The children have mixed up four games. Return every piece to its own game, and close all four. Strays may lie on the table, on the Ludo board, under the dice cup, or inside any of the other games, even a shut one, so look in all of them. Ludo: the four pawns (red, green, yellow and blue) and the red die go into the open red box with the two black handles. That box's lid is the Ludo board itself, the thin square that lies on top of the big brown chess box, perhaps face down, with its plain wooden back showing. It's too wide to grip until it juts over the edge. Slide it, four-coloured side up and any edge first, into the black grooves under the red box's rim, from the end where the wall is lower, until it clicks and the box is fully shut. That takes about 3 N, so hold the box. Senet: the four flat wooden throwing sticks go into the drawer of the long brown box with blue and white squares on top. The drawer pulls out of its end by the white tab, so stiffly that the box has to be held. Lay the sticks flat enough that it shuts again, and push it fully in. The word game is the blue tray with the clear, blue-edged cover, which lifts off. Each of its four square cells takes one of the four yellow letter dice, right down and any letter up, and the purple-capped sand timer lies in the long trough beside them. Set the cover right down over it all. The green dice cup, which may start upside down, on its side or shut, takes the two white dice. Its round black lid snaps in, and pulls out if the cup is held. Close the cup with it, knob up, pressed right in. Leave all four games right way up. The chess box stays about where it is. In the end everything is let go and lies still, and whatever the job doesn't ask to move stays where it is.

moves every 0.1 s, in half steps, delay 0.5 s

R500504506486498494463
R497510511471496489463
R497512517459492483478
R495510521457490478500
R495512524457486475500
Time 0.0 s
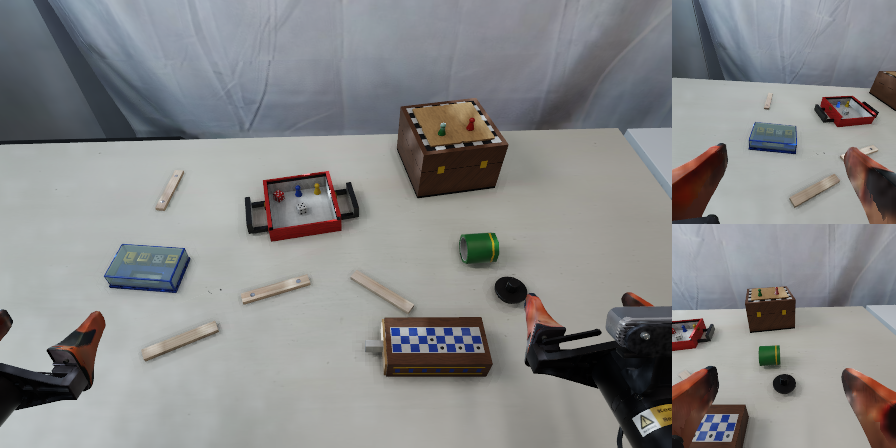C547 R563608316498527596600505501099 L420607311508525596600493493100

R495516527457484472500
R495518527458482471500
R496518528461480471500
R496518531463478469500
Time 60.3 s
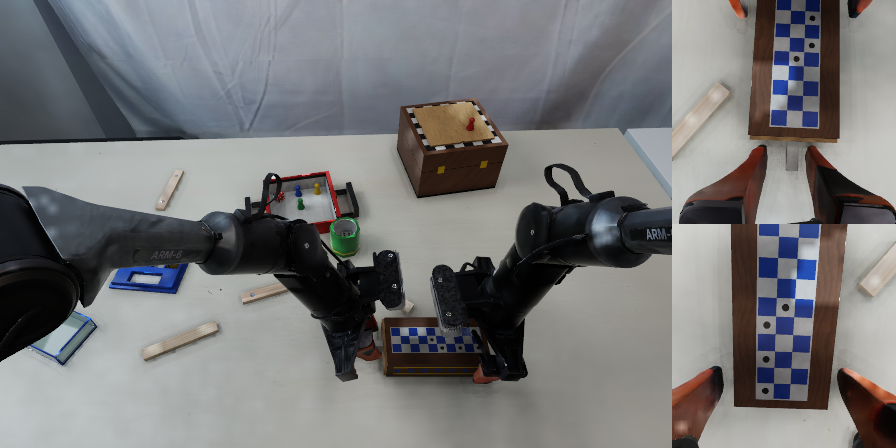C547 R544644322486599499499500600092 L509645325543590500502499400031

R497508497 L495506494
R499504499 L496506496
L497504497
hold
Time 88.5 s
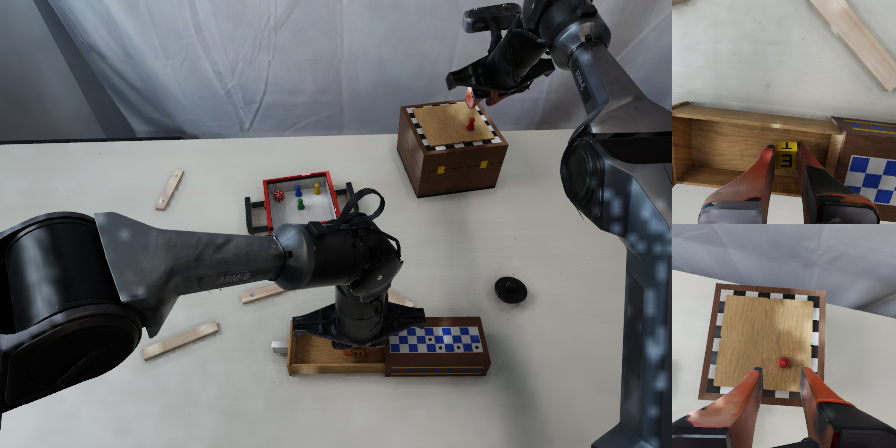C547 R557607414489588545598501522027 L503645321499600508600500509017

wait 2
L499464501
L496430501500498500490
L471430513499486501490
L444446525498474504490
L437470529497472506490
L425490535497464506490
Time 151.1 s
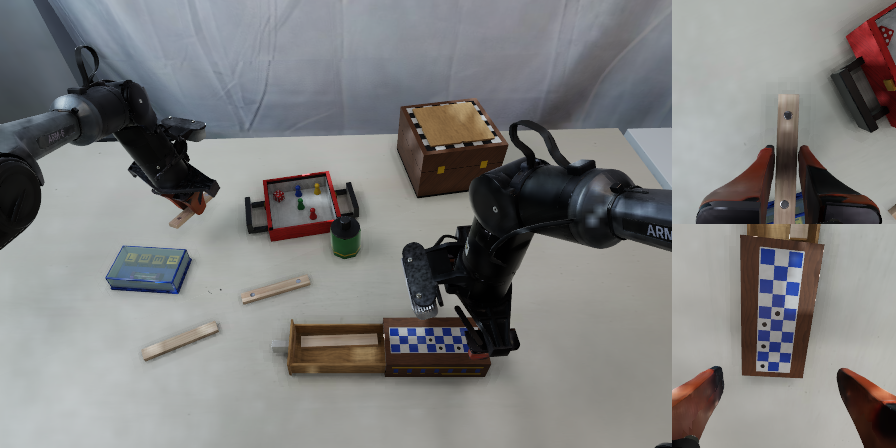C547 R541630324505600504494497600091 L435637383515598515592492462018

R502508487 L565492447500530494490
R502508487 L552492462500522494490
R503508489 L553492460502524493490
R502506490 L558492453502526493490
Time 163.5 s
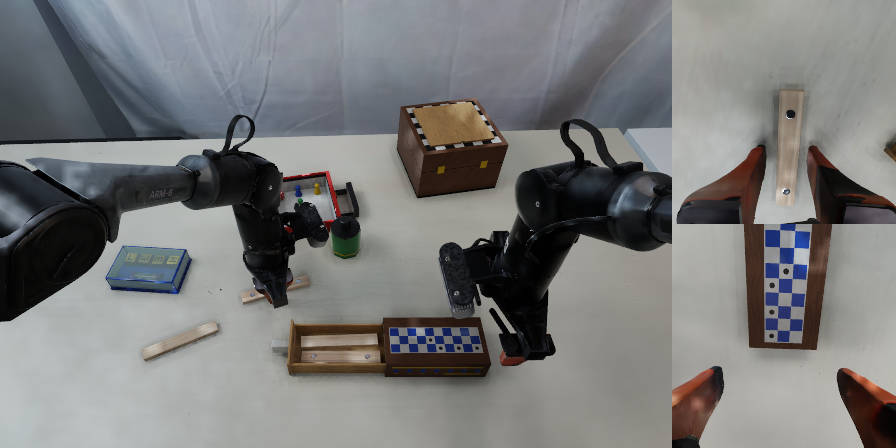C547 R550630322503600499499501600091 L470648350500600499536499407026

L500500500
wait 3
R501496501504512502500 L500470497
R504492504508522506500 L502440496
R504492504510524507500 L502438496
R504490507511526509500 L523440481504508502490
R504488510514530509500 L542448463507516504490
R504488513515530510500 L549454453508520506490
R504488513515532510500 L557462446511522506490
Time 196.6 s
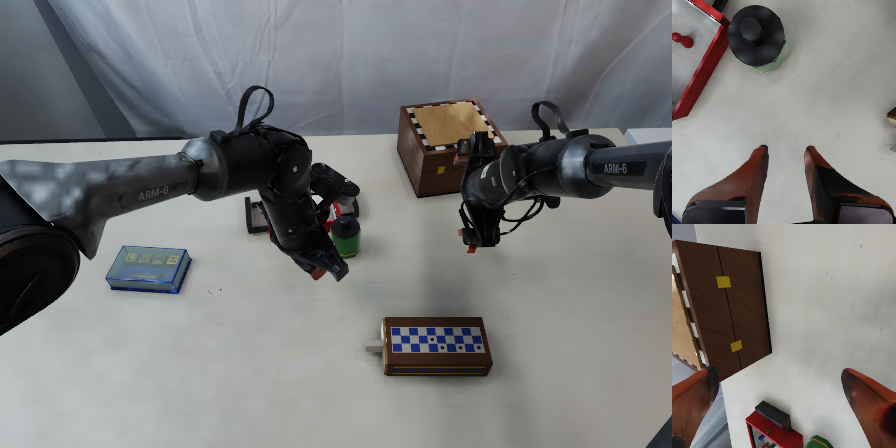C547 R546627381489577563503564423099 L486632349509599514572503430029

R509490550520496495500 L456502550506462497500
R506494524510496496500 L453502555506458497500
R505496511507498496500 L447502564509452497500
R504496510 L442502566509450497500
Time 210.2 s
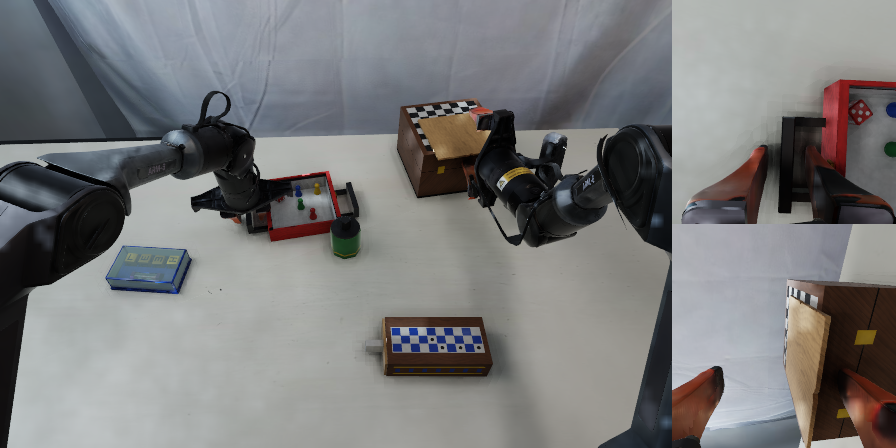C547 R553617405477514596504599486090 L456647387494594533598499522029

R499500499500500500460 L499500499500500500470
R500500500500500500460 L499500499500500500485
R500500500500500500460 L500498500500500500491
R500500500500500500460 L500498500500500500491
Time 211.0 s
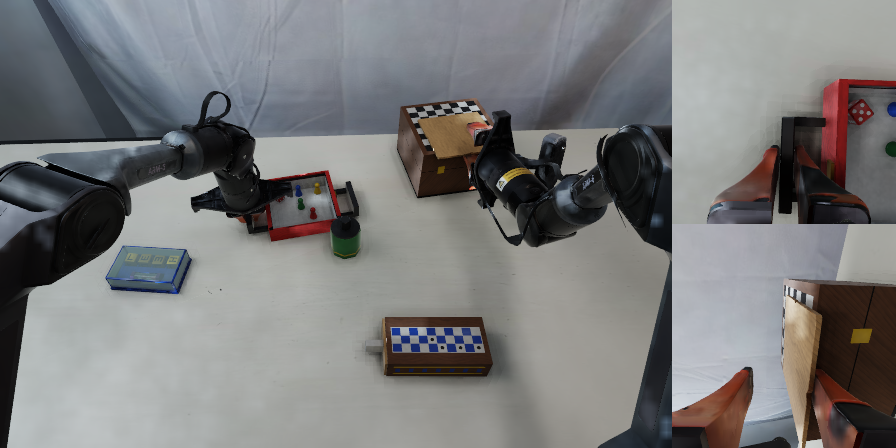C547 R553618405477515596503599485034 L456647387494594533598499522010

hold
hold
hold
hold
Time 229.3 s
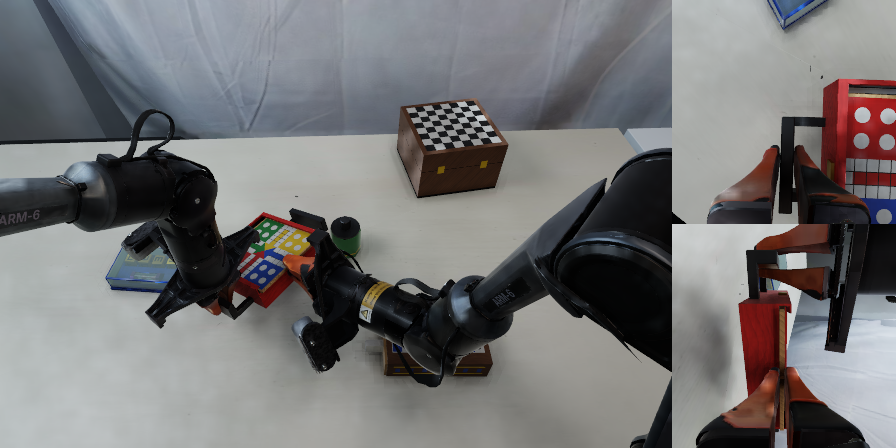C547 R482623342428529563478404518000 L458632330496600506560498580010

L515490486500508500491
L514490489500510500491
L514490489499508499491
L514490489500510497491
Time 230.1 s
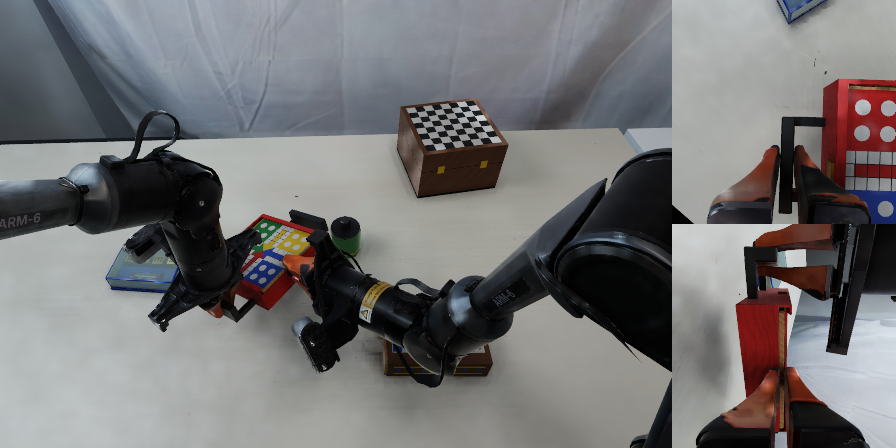C547 R482623342428528563478404518000 L458632329495600505558499581010

R513498490501500499530 L512484519506516497491
R526494481500500500530 L510472546511524497491
R533496474500500497520 L508466561514526498491
R539502469 L499470578516524499491
R542496469 L485482586513520502491
R543492467 L476490591511518506491
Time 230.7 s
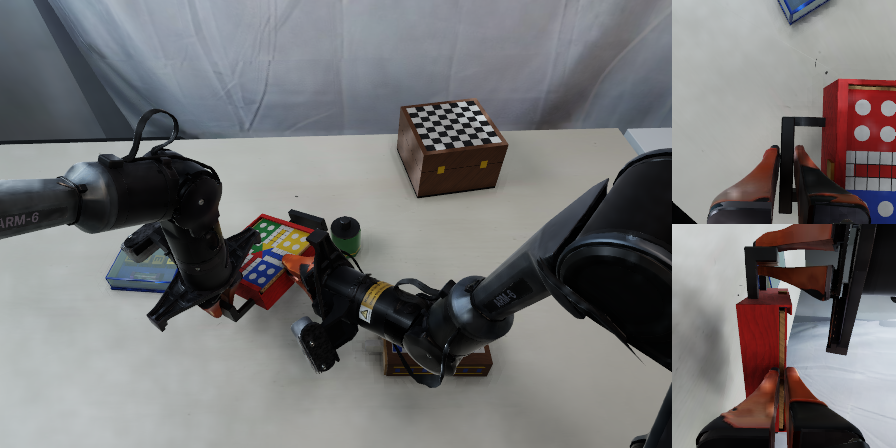C547 R482622342427528563479404517005 L458631329495600505559499581010

R532492478 L474496566508512506491
R530492480 L474500566508512509491
R535492478 L475502576508516512491
R540494473 L473502591511520512491
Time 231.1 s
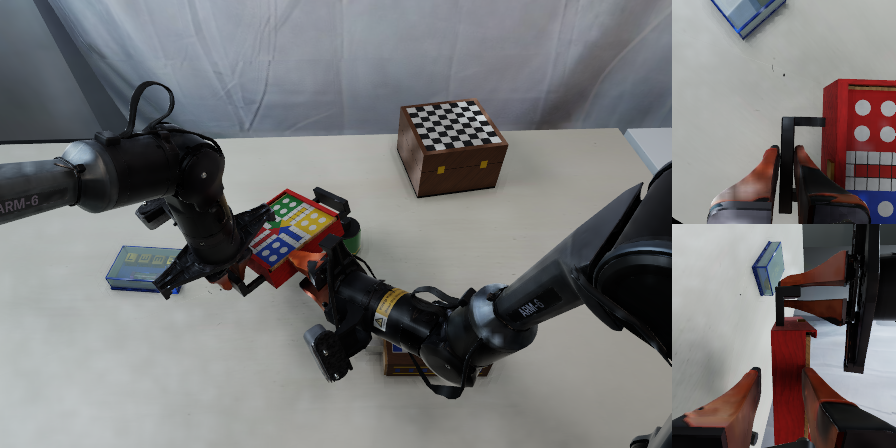C547 R487620338427528563479404518029 L462625338500599513571491569010

R530498480 L474504569507514510491
R517500489 L471504569507514510491
R509502495 L474506577508516512491
R507502496 L472506590511520512491
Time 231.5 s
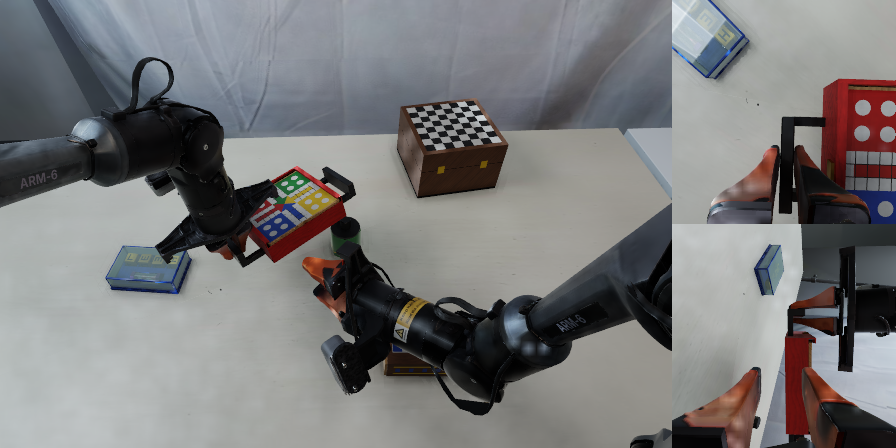C547 R491618334427527563479404517029 L461624349500598518579489560010

R507504496 L471512594511522514491
R506504497 L471516594509522516491
R504504499 L471520594509522516491
L471538583508520514491
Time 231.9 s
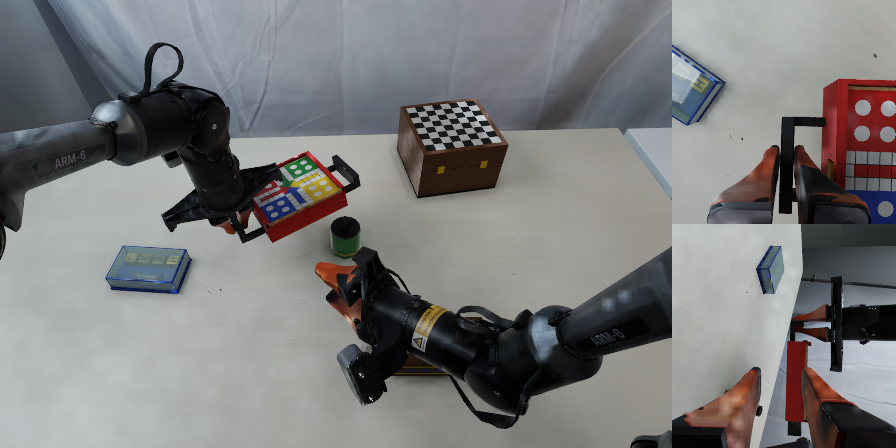C547 R495617331427527563479404517029 L460624361499597523587490549010

L473554573505518514491
L474562566504514513491
L477544549504506507491
L479538528506500503491
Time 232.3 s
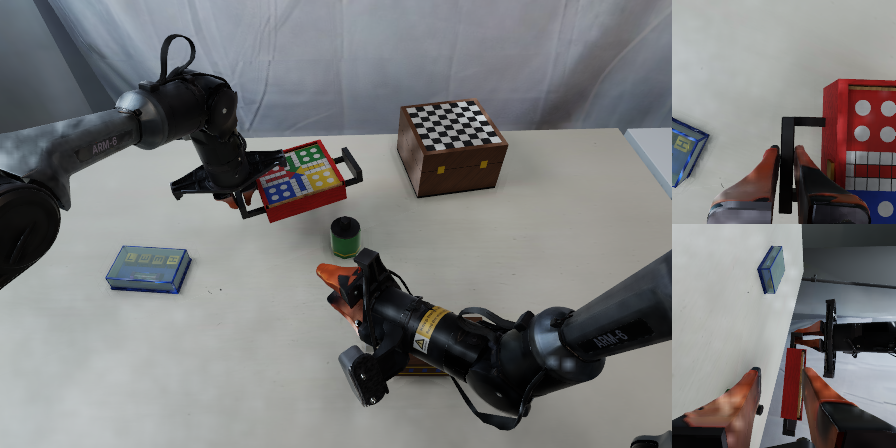C547 R496618330428528563478404517029 L458626376497596529594493533010

L483536516506496500491
L484540512506494500491
L483542508501492501491
L482538504501492501491
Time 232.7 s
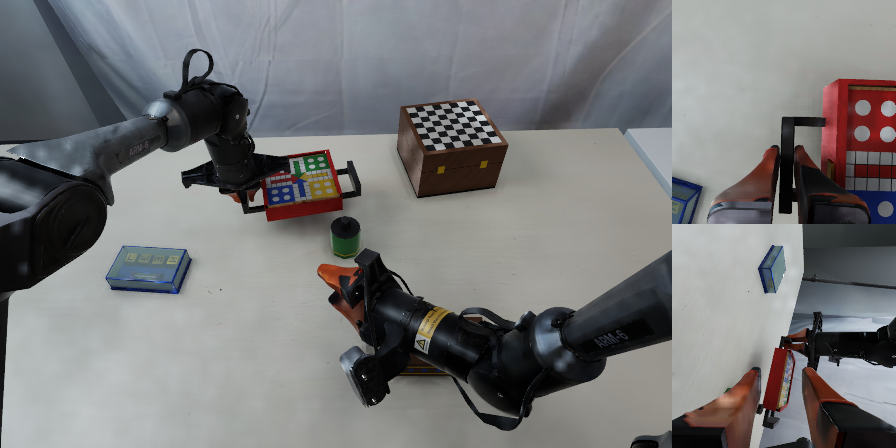C547 R496618330428528563478404517029 L457634386495595530598499520010

L484532504500492500491
L486526505501492499491
L486526505501492499491
L486526505501492499491
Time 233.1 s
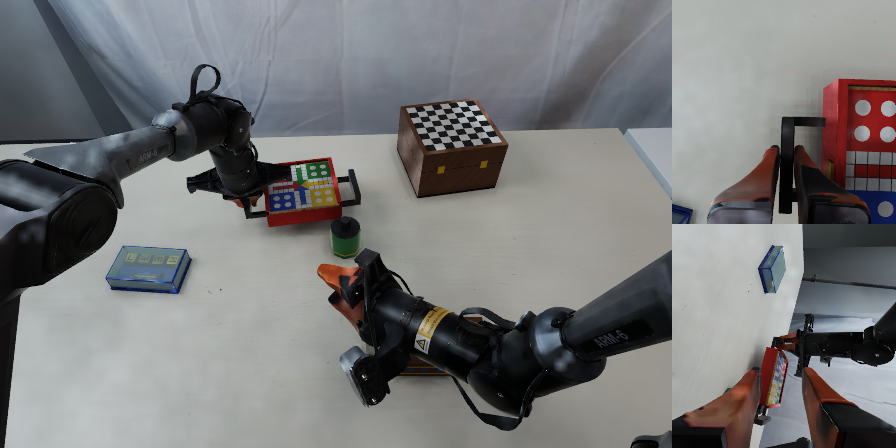C547 R496618330428528563478404517029 L457639388495595532598500517010

L486528505501492499491
L483524505503492500491
L483518505503492500491
L483512505500492500491
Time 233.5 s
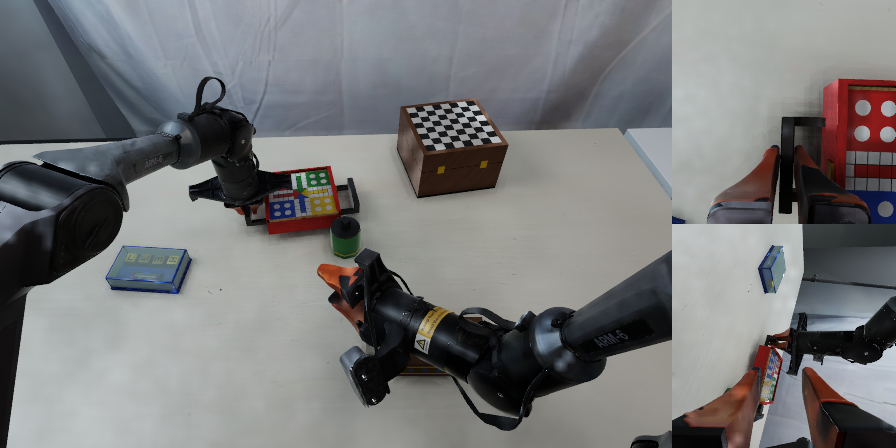C547 R496618330428528563478404517029 L456643388494595532598500517010

L484508504500492500491
L486508505501492499491
L487506504501492499491
L489506503
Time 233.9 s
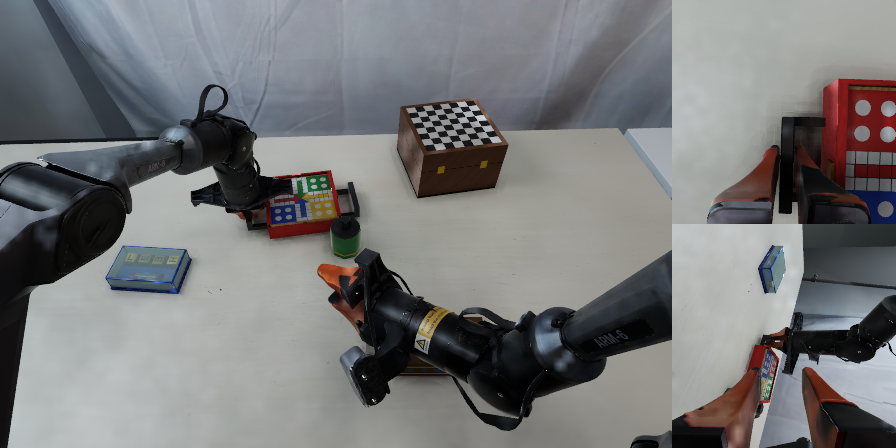C547 R496618330428528563478404517029 L456646388494595532598500517010

L490504501500496500518
L493502501499498501518
L496502498499500501513
L497502497
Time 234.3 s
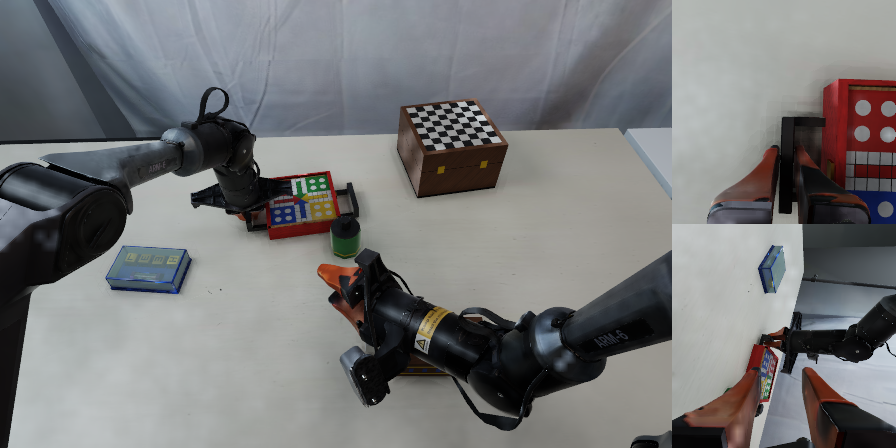C547 R496618330428528563478404517029 L456647388494594532598500519010

L499504496
L499504496
L499502496
hold
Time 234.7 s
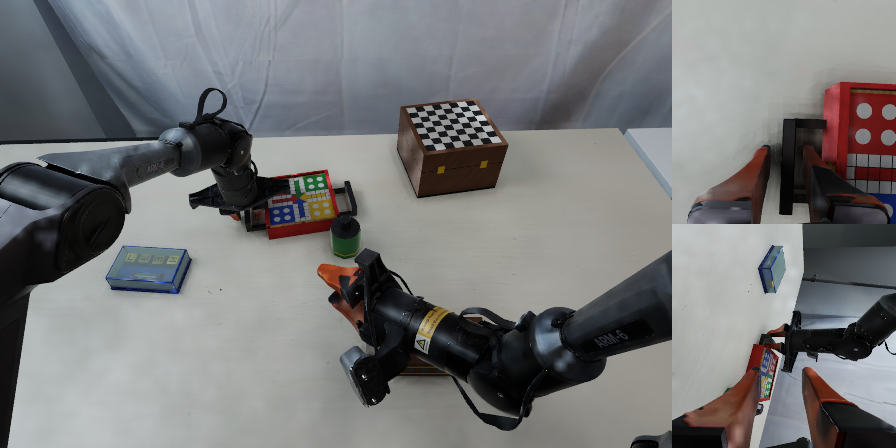C547 R496618330428528563478404517029 L455647388494594533598499521025

L500502497
hold
hold
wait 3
L502468493
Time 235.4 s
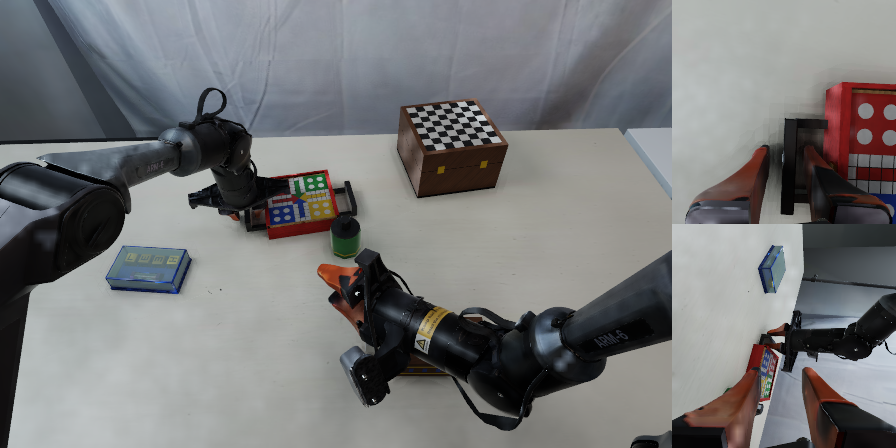C547 R496618330428528563478404517029 L455647388494594533598499521026

L503434486
L503404480
L508386482
L509420486
L510458490
L510488493
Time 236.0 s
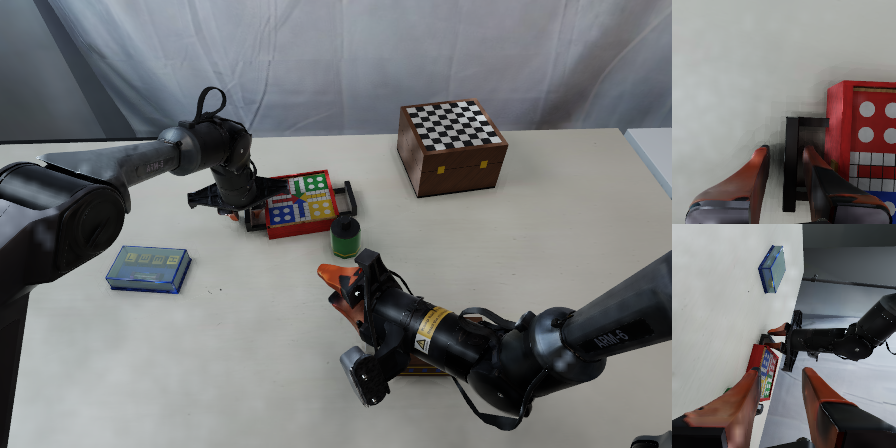C547 R496618330428528563478404517029 L454646388493595532598500521026

L509496495
L510496496
L510496496
L509496497
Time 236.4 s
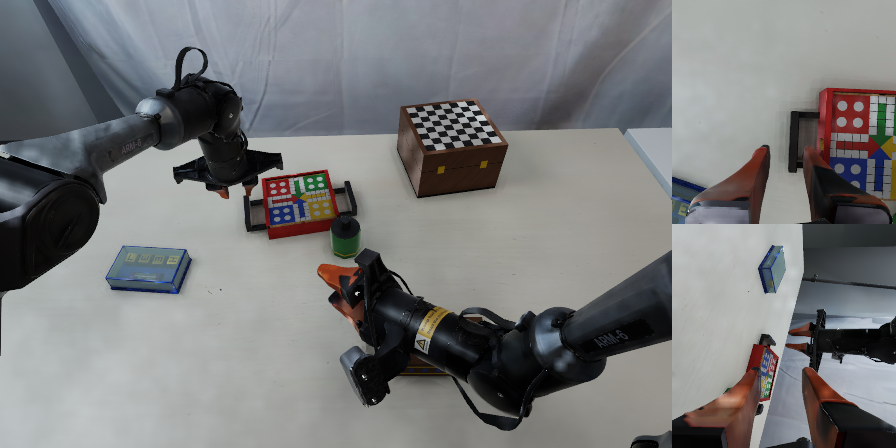C547 R496618330428528563478404517029 L454631386492594533598501521026

L506496497
L501496499
hold
hold
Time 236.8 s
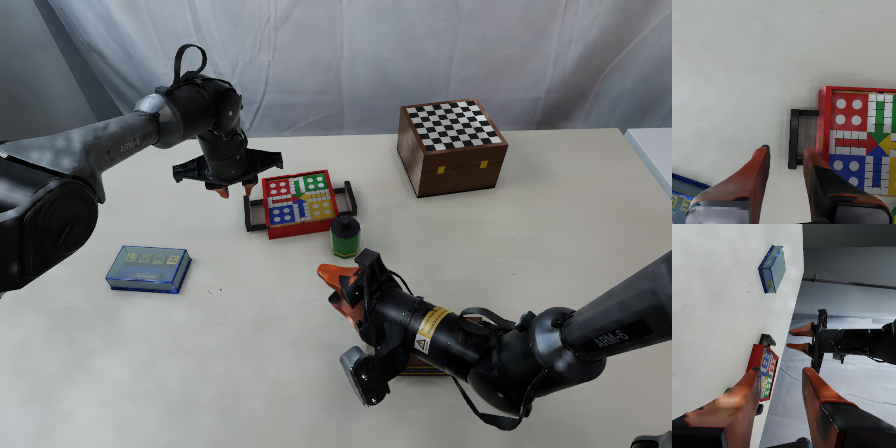C547 R496618330428528563478404517029 L454630386492594532598501521026

hold
hold
hold
hold
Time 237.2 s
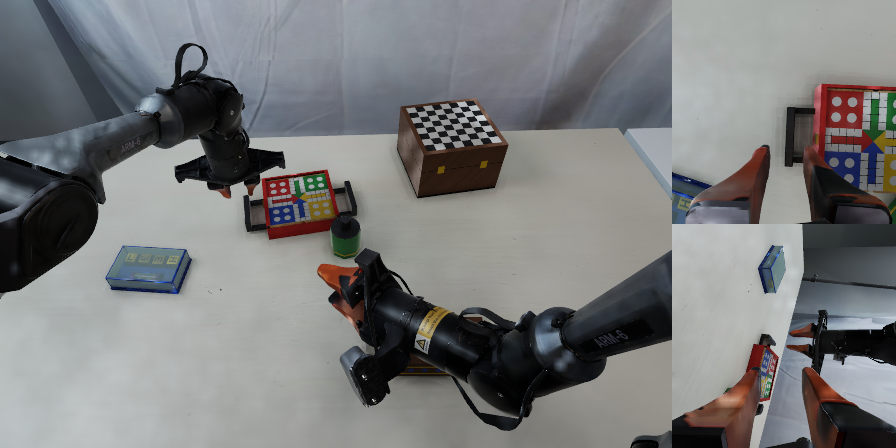C547 R496618330428528563478404517029 L455630385493594533598500521026

hold
hold
hold
hold
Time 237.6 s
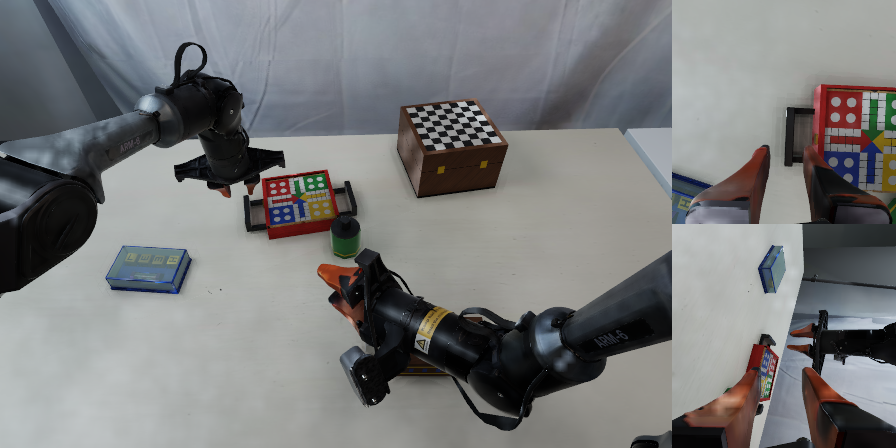C547 R496618330428528563478404517029 L455630385493594533598500521026

hold
hold
hold
hold
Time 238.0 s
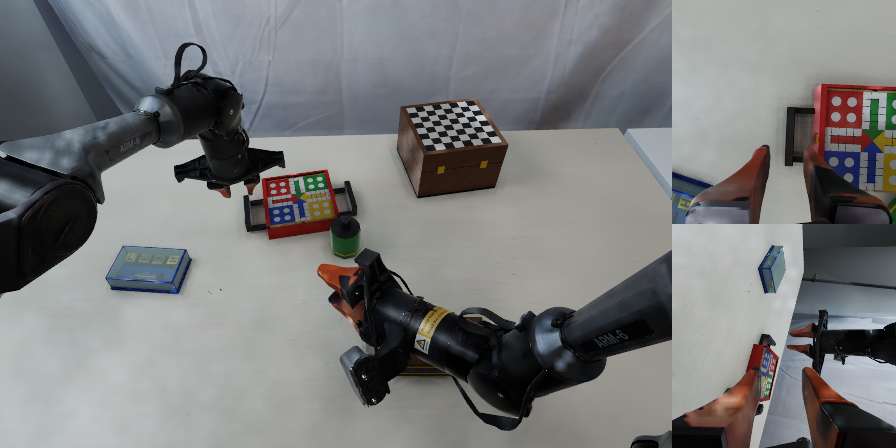C547 R496618330428528563478404517029 L455630385493594533598500521026

hold
hold
hold
hold
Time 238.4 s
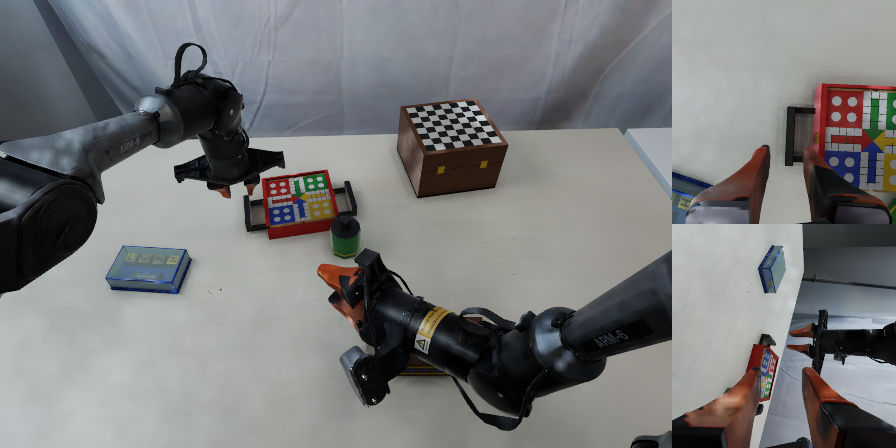C547 R496618330428528563478404517029 L455630385493594532598500521026

done
